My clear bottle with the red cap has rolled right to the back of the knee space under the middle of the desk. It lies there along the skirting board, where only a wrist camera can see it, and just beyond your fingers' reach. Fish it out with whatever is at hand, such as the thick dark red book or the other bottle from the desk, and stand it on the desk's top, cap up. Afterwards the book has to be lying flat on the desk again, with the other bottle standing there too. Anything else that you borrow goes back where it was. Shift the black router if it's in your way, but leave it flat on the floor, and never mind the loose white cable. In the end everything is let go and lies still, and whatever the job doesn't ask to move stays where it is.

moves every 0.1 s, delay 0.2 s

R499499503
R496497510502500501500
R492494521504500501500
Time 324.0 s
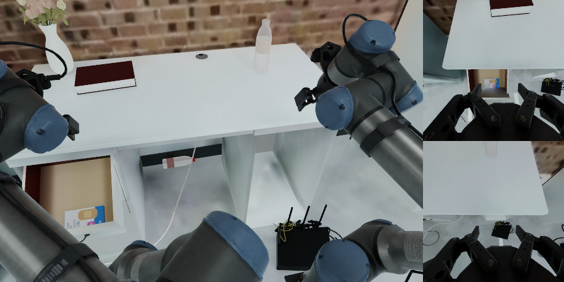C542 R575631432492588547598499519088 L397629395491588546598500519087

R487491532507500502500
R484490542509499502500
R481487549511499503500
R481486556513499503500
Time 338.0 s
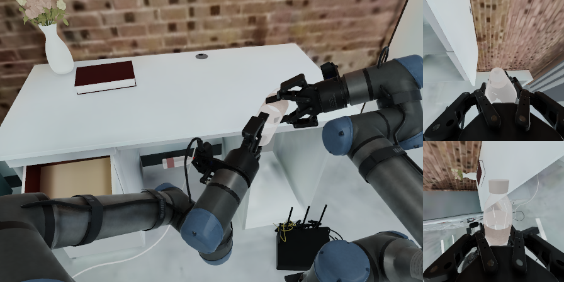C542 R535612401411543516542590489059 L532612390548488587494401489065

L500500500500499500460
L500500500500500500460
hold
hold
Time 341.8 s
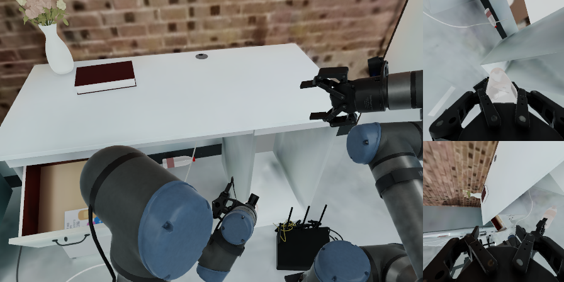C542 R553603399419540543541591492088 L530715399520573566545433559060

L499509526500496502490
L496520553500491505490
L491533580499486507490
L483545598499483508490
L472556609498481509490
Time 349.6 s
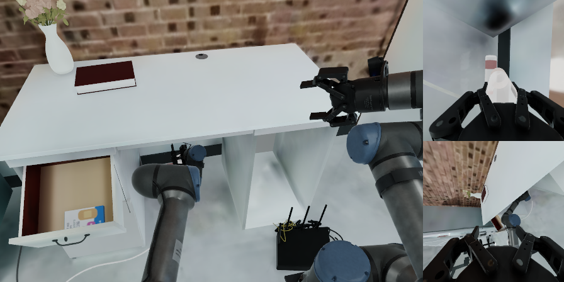C542 R553603399419540543541591492088 L458792538466573559480433572060

L504502486
L503502490
L503503491
L503503491
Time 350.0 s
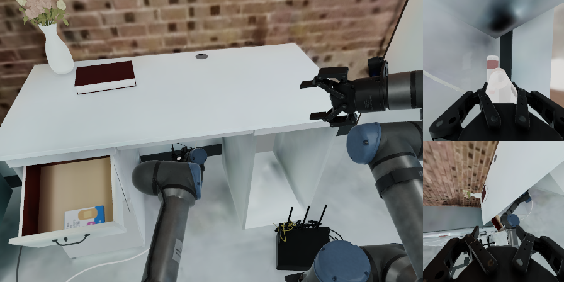C542 R553603399419540543541591492088 L459792533466573559480433572060

L503503490
L502497495
L501490500
L500484504
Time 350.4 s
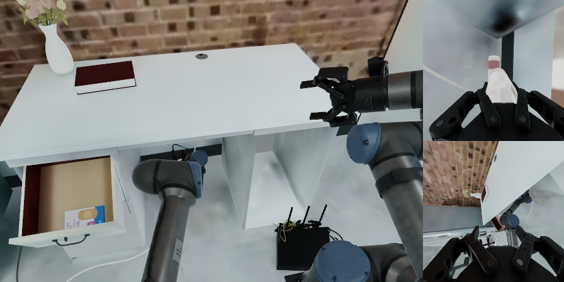C542 R553603399419540543541591492088 L459793531466573559480433572060

L500480506
L499481506
L499487504
L500493503
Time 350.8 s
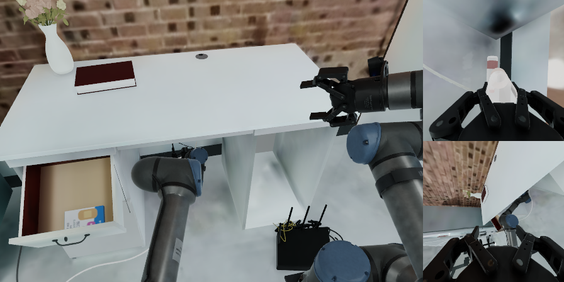C542 R553603399419540543541591492088 L459789531466574559481434572060

L500497501
L500497501
L500498501
L500497502
L500497501
hold
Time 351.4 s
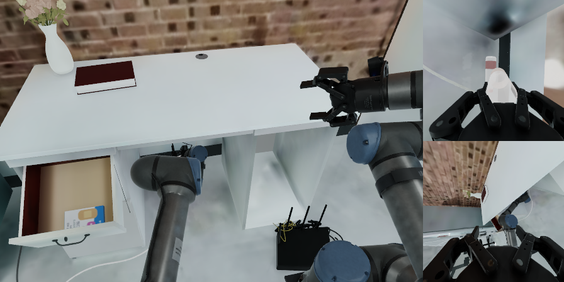C542 R553603399419540543541591492088 L459787532466574559481434572060

hold
hold
hold
L499503506
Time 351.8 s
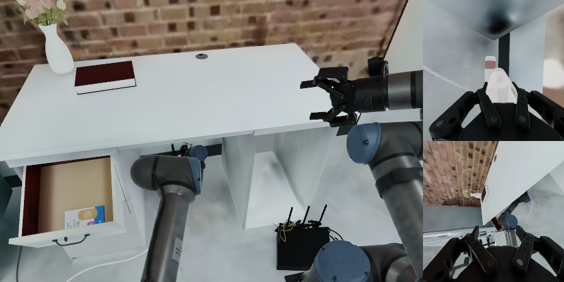C542 R553603399419540543541591492088 L459786532466574559481433572060

L498505511499500500490
L497508514498500500490
L496511512497500500490
L496511513497500499490
L496511513497500499490
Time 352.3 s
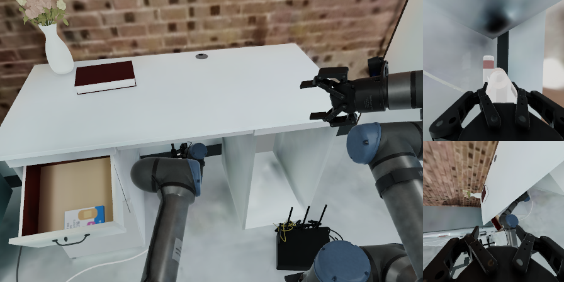C542 R553603399419540543541591492088 L459787536466574558481434572060

L496511512497500499490
L496511512
L496511512497500500490
L496511513497500500490
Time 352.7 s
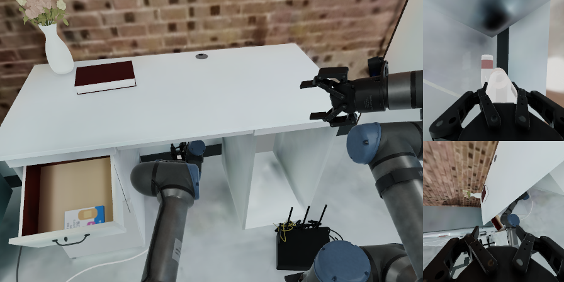C542 R553603399419540543541591492088 L457789541467576556480436574060

L496510513497500499490
L496511513497500499490
L496511512
L497514508
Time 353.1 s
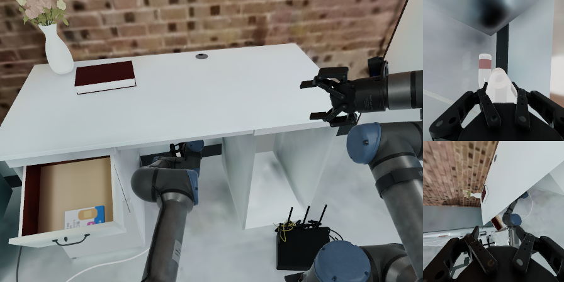C542 R553603399419540543541591492088 L456791546468577554479438576060

L498518504
L501515495
L503510488
L505504482499499500490
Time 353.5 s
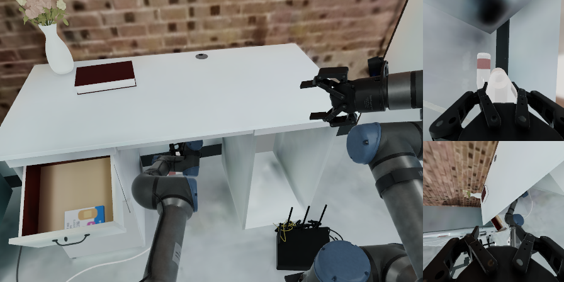C542 R553603399419540543541591492088 L455795550468578553479439577060

L506501483
L506503483
L505503483499499500490
L506503482
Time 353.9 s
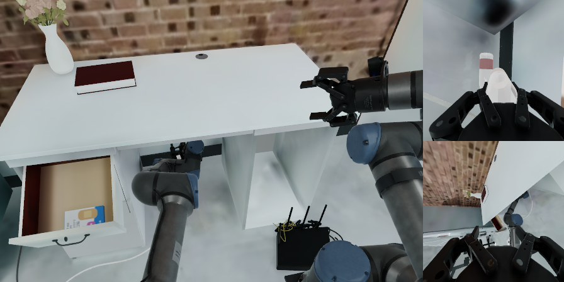C542 R553603399419540543541591492088 L456796545467578553479439577060

L506504481
L506505481499499500490
L506505482
L506505482498498500490
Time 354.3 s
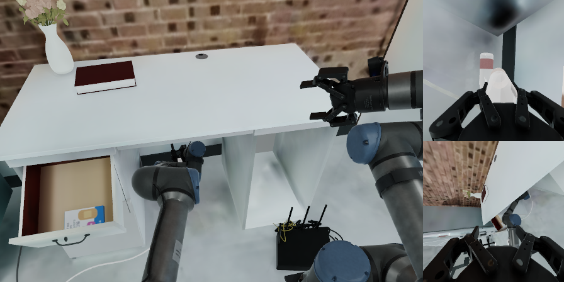C542 R553603399419540543541591492088 L458796539467579552478440577060

L506505481
L505505481
L505505481
L505505481499499500490
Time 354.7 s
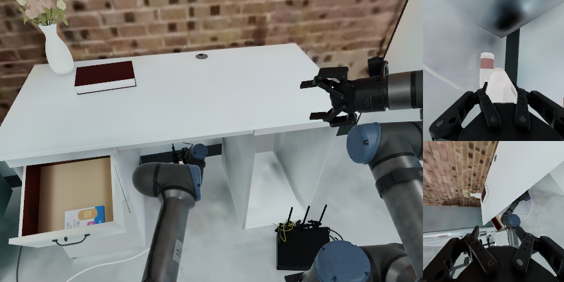C542 R553603399419540543541591492088 L459796534466579551476440577060

L506505481
L506505481
L506505482499499500490
L505505482
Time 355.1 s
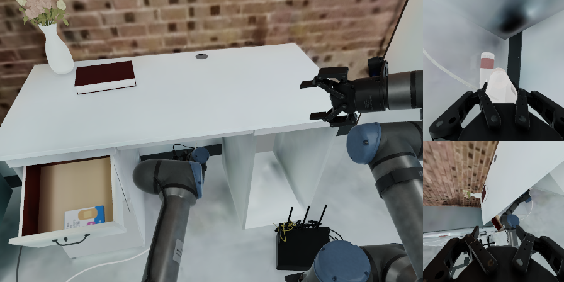C542 R553603399419540543541591492088 L461796528465579551475440576060

L504505486
L504505487498499500490
L504505488
L504505486
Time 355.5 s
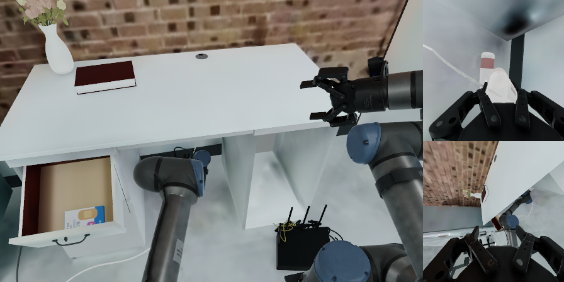C542 R553603399419540543541591492088 L462797523465579550475440576060

L503505490
L502500493
L502495496500499500490
L502490496501499501490
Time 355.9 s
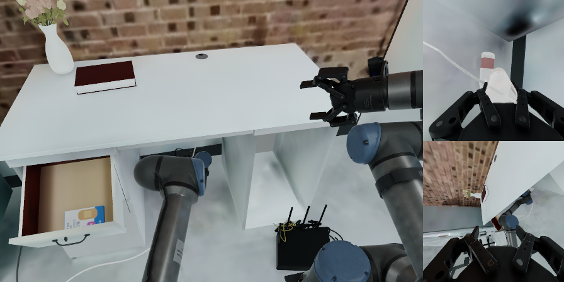C542 R553603399419540543541591492088 L463797520465579550474441576060

L502486499
L502484499502499501490
L502485499
L501491499
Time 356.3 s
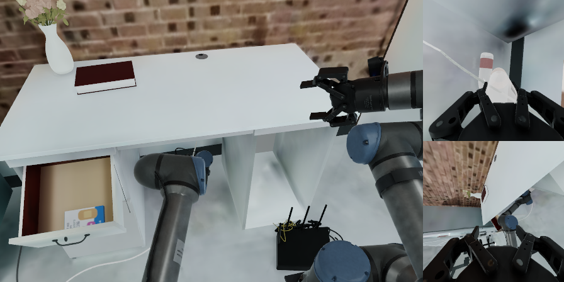C542 R553603399419540543541591492088 L463793519464579550474440575060

L501496500
hold
hold
L504499497
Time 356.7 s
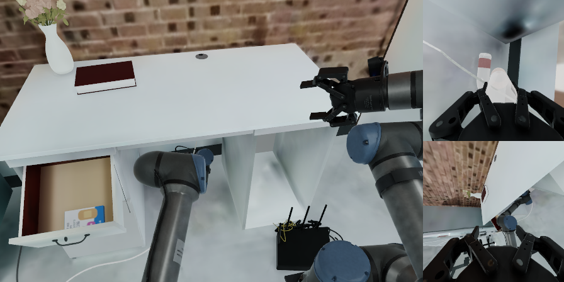C542 R553603399419540543541591492088 L464790519463578551473439574060

L515494491501502501490
L531486482501505502490
L547476472501509502490
L559468461501511503490
L568462449501513503490
L575458436502515504490
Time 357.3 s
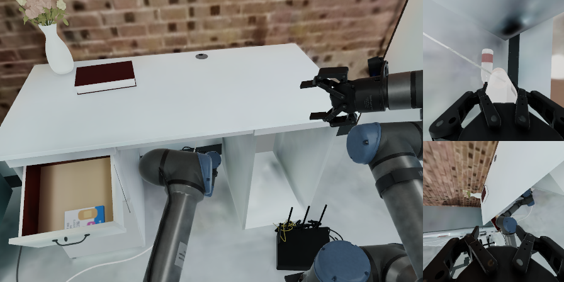C542 R553603399419540543541591492088 L475785512465577554480438576060

L576454424502517504490
L575451413502518504490
L569448404502518504490
L561447396503519504490
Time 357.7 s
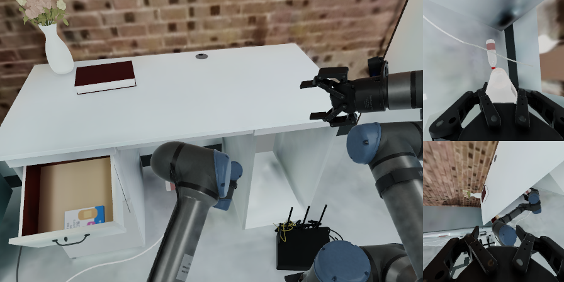C542 R553603399419540543541591492088 L501770488473574561497436577060

L551448390503519504490
L540451387503519504490
L529453389503518504490
L517457394503517504490
